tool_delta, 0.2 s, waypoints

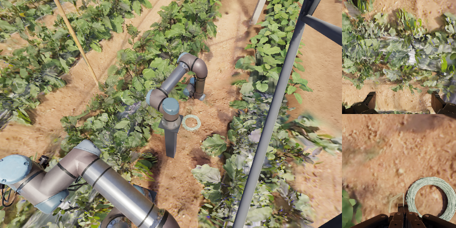R 280 1523 1235, 16 98 6, 8 5 -100, 2. L -556 727 170, -43 89 15, -30 1 -95, 88. Camera 1941, 0 83 55, 100 0 0

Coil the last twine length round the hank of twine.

R480505513499501502498
